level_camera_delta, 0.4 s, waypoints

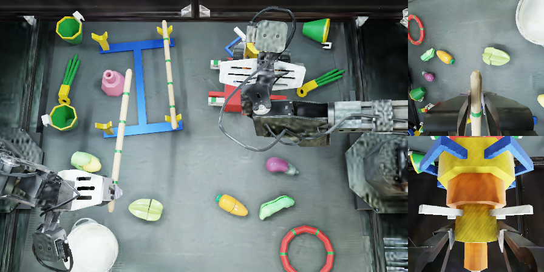R 111 670 364, 7 49 87, -100 0 8, 48. L -167 703 76, 48 88 -3, -88 48 5, 9. Camera 908, 0 97 26, 100 0 0

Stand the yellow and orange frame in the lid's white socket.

R500500500499501499456 L500500500500500500491
